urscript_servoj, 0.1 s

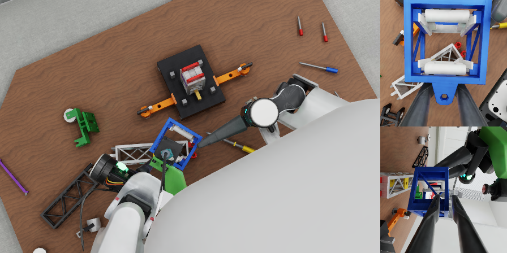R joints -25 -25 37 16 -68 -21 -61, 222 -20 127, -2 99 -10, -14 10 99, 15. L joints -16 26 -38 -21 -22 -13 59, 232 46 101, 39 -49 -78, -83 -56 -7, 20. Camera 151 45 817, 15 -8 -99, -45 -89 0
servoj([-0.4429, -0.4394, 0.6425, 0.2846, -1.1888, -0.3578, -1.0597]) # right
rq_move(160) # right
servoj([-0.2820, 0.4492, -0.6660, -0.3640, -0.3909, -0.2209, 1.0256]) # left
rq_move(132) # left

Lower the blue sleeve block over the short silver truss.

servoj([-0.4528, -0.4178, 0.6512, 0.3001, -1.2016, -0.3553, -1.0494]) # right
rq_move(161) # right
rq_move(255) # left
